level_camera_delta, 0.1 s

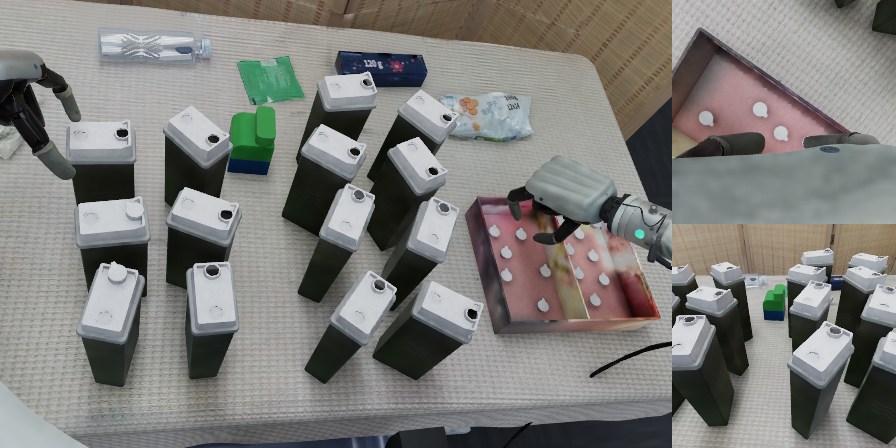R 490 743 492, -18 97 -16, -67 0 75, 31, tips -13 96 120, -29 121 145, -31 81 89, -41 86 70, -56 84 59. L -142 602 424, 67 72 -16, -15 34 93, 94, tips -11 71 140, -2 152 148, 13 80 96, 28 85 79, 41 88 63. Camera 853, 21 83 51, 97 -25 0

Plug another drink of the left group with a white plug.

R515537505499505501505t500500499i500500500 L500500500500500500501i500500500
